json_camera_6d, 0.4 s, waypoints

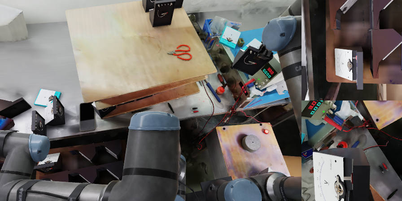R 413 -175 790, -10 35 93, -39 84 -36, 16. L -486 232 832, -10 42 90, 19 90 -39, 87. Camera 1027, 9 -45 -89
{"right": {"position": [0.413, -0.175, 0.790], "rotation": [0.914, 0.403, -0.057, -0.395, 0.844, -0.362], "gripper": 0.016}, "left": {"position": [-0.486, 0.232, 0.832], "rotation": [0.977, -0.132, 0.167, 0.189, 0.900, -0.393], "gripper": 0.087}}

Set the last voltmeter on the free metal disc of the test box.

{"right": {"position": [0.468, 0.033, 0.823], "rotation": [0.637, 0.714, -0.291, -0.769, 0.556, -0.316], "gripper": 0.000}, "left": {"position": [-0.486, 0.232, 0.832], "rotation": [0.977, -0.133, 0.166, 0.189, 0.900, -0.392], "gripper": 0.088}}
